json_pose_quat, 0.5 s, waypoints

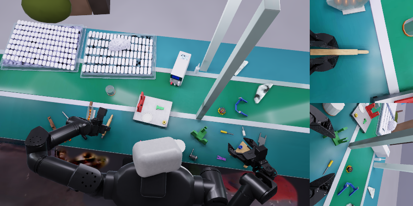R 258 -452 239, 74 30 -60, 36 -93 -2, 92. L 340 351 16, 24 -8 -97, -30 -95 1, 16. Camera 49 -5 1389, 34 2 -94, 5 -100 0
{"right": {"position": [0.258, -0.452, 0.239], "rotation": [0.089, -0.880, -0.161, -0.438], "gripper": 0.092}, "left": {"position": [0.340, 0.351, 0.016], "rotation": [0.023, 0.980, -0.149, 0.128], "gripper": 0.016}}

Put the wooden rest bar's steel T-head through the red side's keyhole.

{"left": {"position": [0.340, 0.351, 0.033], "gripper": 0.000}}
